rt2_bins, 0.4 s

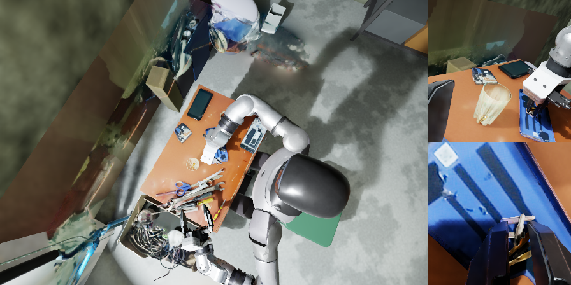R 249 -64 18, -1 -1 -100, 100 5 -1, 12. L 201 193 191, 65 -76 -1, -71 -62 34, 77. Camera 173 94 933, 9 -19 -98, -90 -44 0

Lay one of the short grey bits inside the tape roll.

0 128 128 133 128 129 128 255 128 128 128 128 128 128 10
